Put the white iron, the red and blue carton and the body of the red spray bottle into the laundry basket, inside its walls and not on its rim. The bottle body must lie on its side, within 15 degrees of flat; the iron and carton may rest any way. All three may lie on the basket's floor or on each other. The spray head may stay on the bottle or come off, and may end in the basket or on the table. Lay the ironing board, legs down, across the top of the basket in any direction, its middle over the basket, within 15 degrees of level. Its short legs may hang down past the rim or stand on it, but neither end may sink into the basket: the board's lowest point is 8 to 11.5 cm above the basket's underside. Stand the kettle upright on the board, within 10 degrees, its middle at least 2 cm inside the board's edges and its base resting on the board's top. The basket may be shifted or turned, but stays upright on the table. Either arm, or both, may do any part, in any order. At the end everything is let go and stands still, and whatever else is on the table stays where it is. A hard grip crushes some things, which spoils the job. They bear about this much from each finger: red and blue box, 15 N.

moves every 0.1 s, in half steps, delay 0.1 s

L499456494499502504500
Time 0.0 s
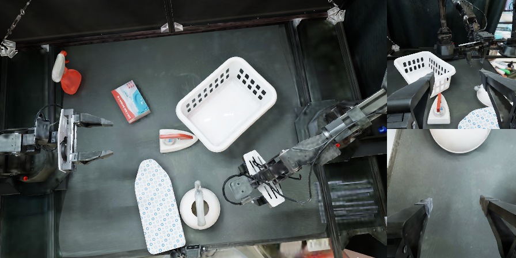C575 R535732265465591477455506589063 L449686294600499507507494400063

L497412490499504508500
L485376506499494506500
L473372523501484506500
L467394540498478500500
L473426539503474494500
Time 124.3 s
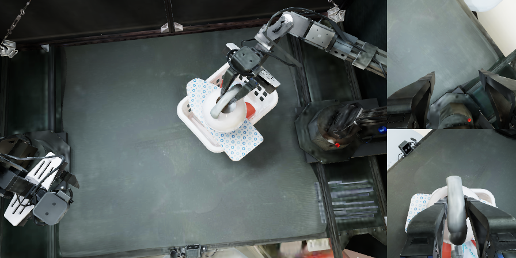C575 R517685317445562444429500570019 L425687257531592478448497415062

R497498506 L506518499505500507500
R497498506 L506520499505502507500
R497498506 L508518499505500505500
R497500508 L508520499507500505500
R497498508 L508520501507500505500
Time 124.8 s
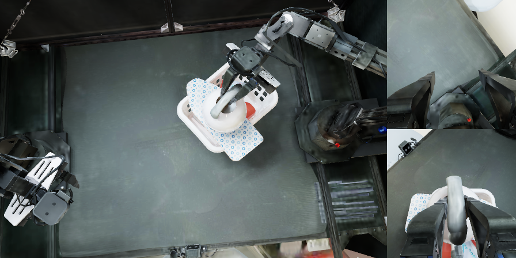C575 R517685317445562444429500570019 L425687257531592478448497414062

R497498506 L508518501505502505500
R495498505 L508520499505500507500
R495498505 L508520499505500507500
R497498506 L508518501507500505500
R497500506 L508518501507500505500
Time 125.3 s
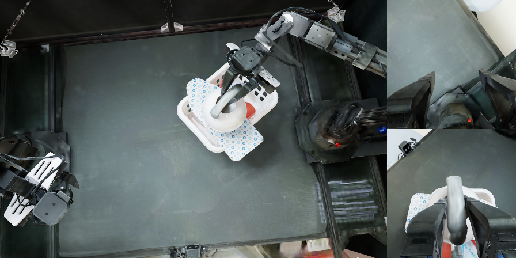C575 R517685317445562444429500570019 L425687257531592478448497415062

R497522508506498501490 L508518501507500505500
R495546509512496500490 L508518501505500505500
R495556509510496497490 L508518499505500505500
R493554505506496497490 L508520499505500507500
R496546503 L508520501507500505500
R496542501 L508520501507500505500
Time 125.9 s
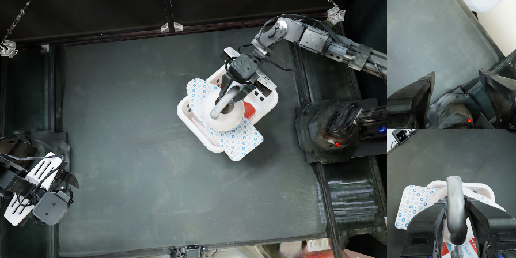C575 R517694318446565447427495568019 L425687257531592478448497415062

R498526502 L508520501507500507500
R496514501 L506520499505500507500
R496506501 L508518499505500505500
R496506501 L508520501507500505500
R496506501500502500532 L508520501507500505500
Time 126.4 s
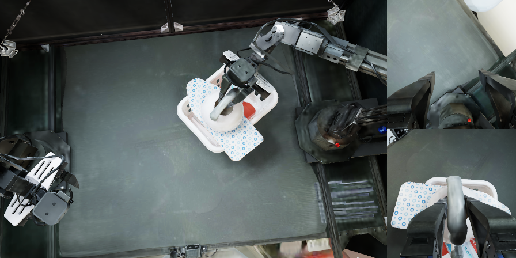C575 R517697318447566447426495568019 L425687257531592478448497415062

R496506501500502500532 L508520499505500507500
R496504499498502500525 L508520499505500507500
R498502500498500500506 L508518501505500505500
L508520501507500505500
R498502502 L508520501507500505500
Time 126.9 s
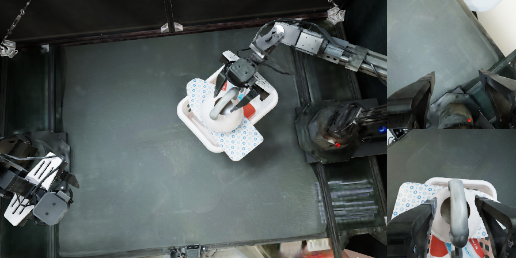C575 R517697318446566447427495568050 L425687257531592478448497415062

R496502501 L508520501507500505500
R507462511 L508520499505500507500
R517420522 L508520499505500507500
R545402526 L508518499505500505500
R568406523 L508518501507500505500
R569438513 L508520501507500507500
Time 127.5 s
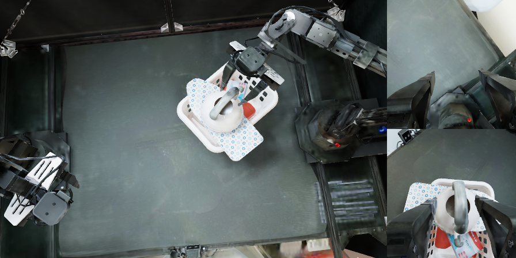C575 R524684320447565446426496567050 L425687257531592478448497415062

R554466507 L508520501507500505500
R538486503 L508518499505500505500
R532496502 L508518499505500505500
R526500501 L508518499505500505500
R520502503 L508520501505500507500
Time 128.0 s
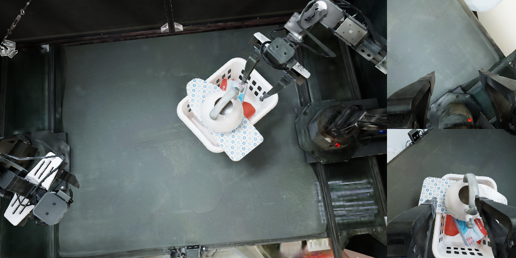C575 R533679320447565446426495567050 L425687257531593478448497415062

R516502504 L508520501507500505500
R516502504 L508520501507500505500
R518502504 L508520501507500505500
R516502504 L508520499505500507500
R509504505 L506518499505500507500
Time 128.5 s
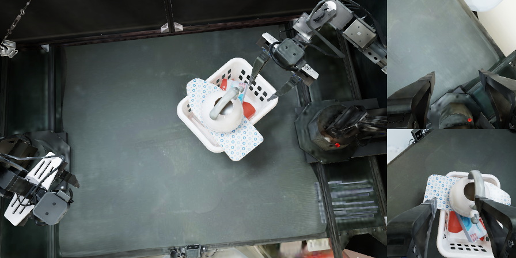C575 R537678319447566447426494567050 L425687257531593478448497415062

R501504506 L508520499505500507500
R499504506 L508520501507500505500
R499504506 L508520501507500505500
R497504506 L508520499505500505500
R499504506 L508518499505500505500
R499506506 L508520501507500505500
R497504506 L508520501507500507500
R497504506 L508518499505500507500
R499504506 L506518499505500507500
R499504506 L508520499507500505500
R499504506 L508520499507500505500
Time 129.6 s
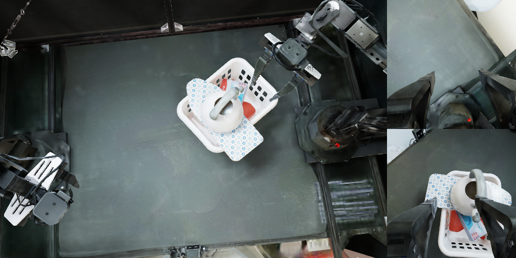C575 R538678319447566447426494567050 L425687257531593478448497415062

R497504506 L508520501507500505500
R497504506 L508520499505500507500
R497504504 L506520499505500507500
R499504504 L508520499505500507500
R497504504 L508520499507500505500
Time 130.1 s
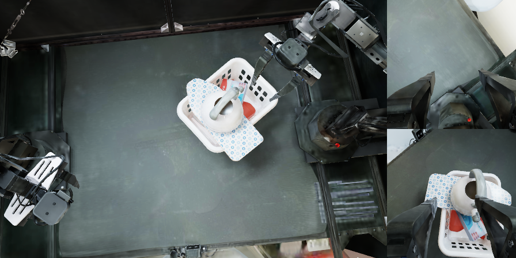C575 R538678319447566447426494567050 L425687257531593478448497414062

R497504504 L508520499507500505500
R499504504 L508518501505500505500
R499504504 L508518499505502505500
R499504504 L508520499505502507500
R497504504 L508520499507502505500
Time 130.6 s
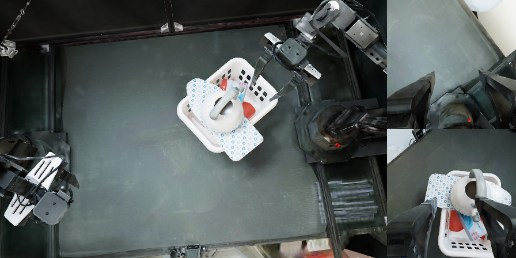C575 R538678319447566447426494567050 L425687257531592478448497415062

R497504504 L508520501507500505500
R497504504 L508520501507500505500
R497504504 L508518499505500505500
R497504504 L508520499505500507500
R497504504 L508520501505500507500
R499504504 L508518501505500505500
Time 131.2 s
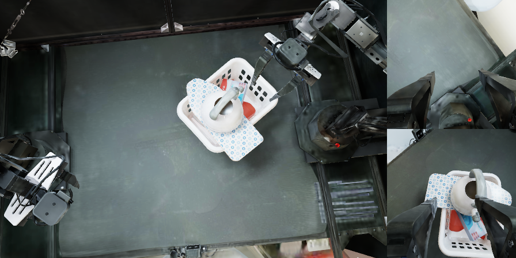C575 R538678319447566447426495567050 L425687257531592478448497415062

R497504504 L508520501507500505500
R497504504 L508520501507500505500
L508520501507500505500
L508518501505500505500
L508520501505500507500
L508520499505500507500
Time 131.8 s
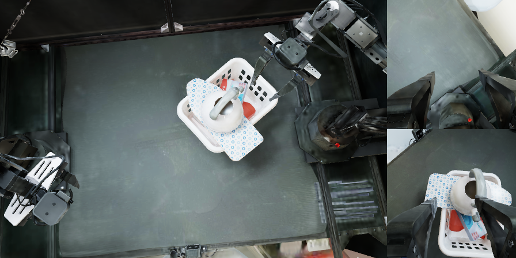C575 R538679320447566447426495568050 L425687257531592478448497415062

L508518501507500505500
L510518501507500505500
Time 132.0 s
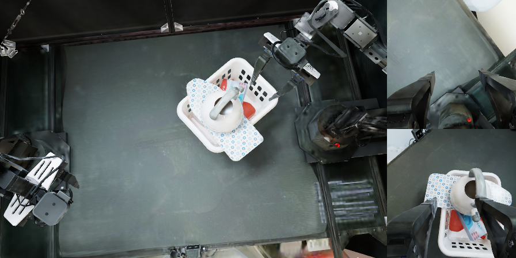C575 R538679320447566447426495568050 L425687257531592478448497415062

done
